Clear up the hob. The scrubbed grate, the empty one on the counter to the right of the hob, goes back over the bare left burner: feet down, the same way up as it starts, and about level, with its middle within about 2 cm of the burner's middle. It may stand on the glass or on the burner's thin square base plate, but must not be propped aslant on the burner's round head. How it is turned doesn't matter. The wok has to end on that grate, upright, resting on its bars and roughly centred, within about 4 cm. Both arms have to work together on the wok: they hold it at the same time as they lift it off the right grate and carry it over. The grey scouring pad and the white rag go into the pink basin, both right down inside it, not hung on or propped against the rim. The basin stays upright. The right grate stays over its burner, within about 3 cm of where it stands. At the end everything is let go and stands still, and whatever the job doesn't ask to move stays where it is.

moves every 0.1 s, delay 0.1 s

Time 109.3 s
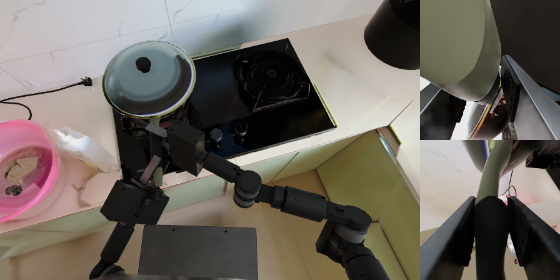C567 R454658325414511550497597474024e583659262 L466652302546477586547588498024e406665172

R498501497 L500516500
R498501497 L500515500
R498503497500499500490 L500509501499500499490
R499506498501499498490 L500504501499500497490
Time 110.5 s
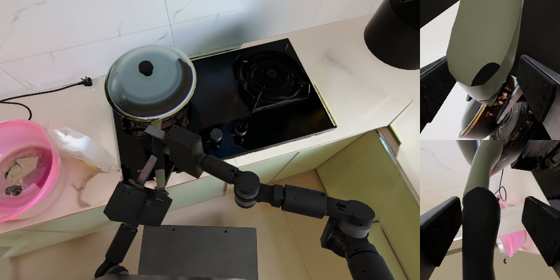C567 R453662324414516549504597476053e584655266 L466655302544476586555583495054e405665173

hold
hold
R506500501500500500509 L496503498500500500508
R511499503500500500509 L491505497500500500508
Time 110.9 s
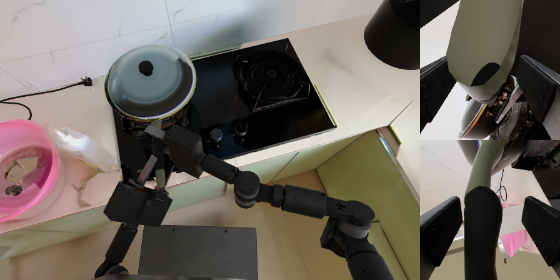C567 R454663324414516549504597476060e585655265 L465655301544476586555583495060e404666173

R513499504 L490507496
R512500503 L492506497
R512499502 L492504497
R513498501 L491504497
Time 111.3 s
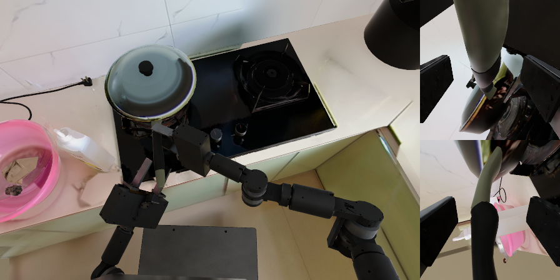C567 R459662325414516549504597475062e590655265 L461657300545476586555583495062e400666172

R514498501 L491505497
R514498501 L491505497
R514498500 L491504497
R509499500 L495503498
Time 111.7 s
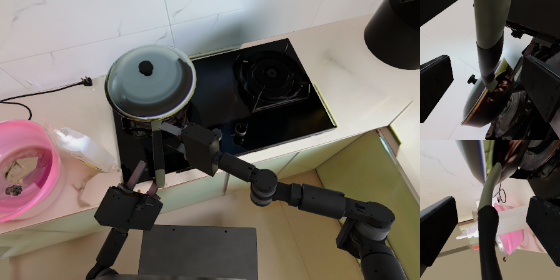C567 R465661325414516549505597476062e595654264 L458659299545476586555583495062e397666171

R505498501 L494501497
R503496501 L491499496
R503496501 L491499497e487501498
R503496501 L492499497e488501498
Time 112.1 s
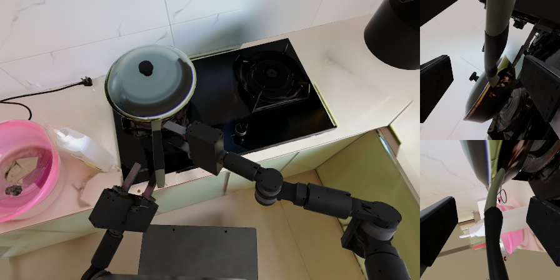C567 R467659325414516549504597476062e597652264 L454659298544476586555583495062e393666170

R503496501 L493499497
R503497501 L493500497
R503497501 L493500497
R502498501 L495500498
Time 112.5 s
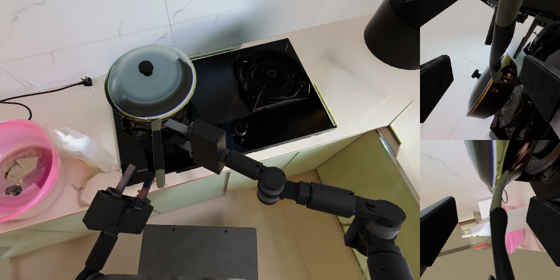C567 R468658326414516549504597476062e599650265 L451659297544476586555583495062e391665168

R502493500 L496496499
R502488500 L496491498
R502486501 L495490498
R503488501 L496492499
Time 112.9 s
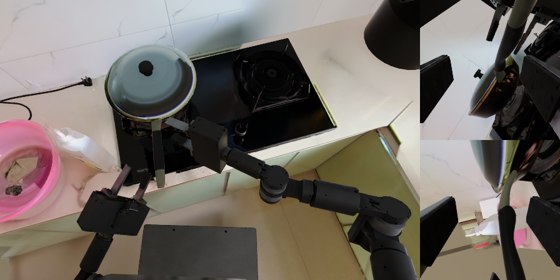C567 R469654326414516549504597476062e600648267 L449655296545475586556582494062e398661165

R501494501 L498496500
hold
hold
hold
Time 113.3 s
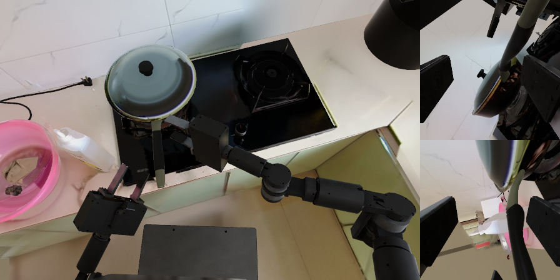C567 R469652326414516549504597476062e601646268 L448654296544475586556583495062e406657164

hold
hold
hold
hold
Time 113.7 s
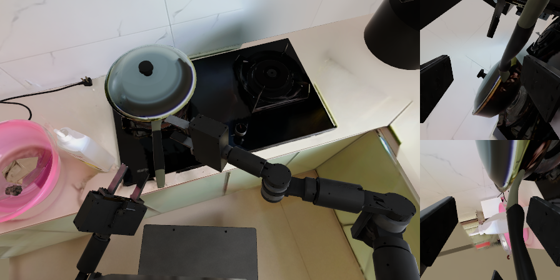C567 R469652326414516549504597476062e601646268 L448654296544475586556583495062e406657164

hold
hold
hold
hold
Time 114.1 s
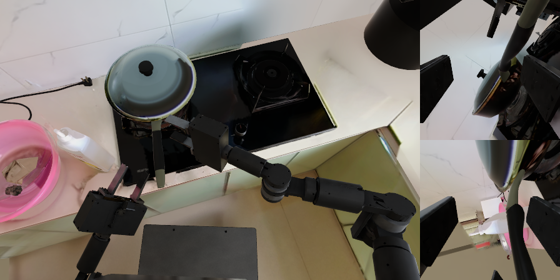C567 R469652326414516549504597476062e601646268 L448654296544475586556583495062e406657164

hold
hold
hold
hold
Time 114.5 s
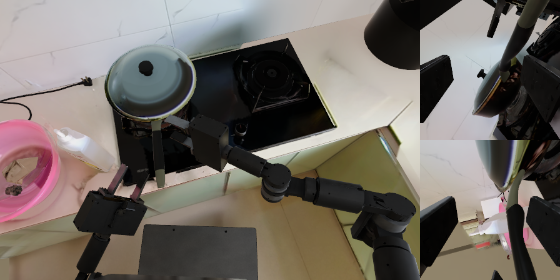C567 R469652326414516549504597476062e601646268 L448654296544475586556583495062e406657164

done
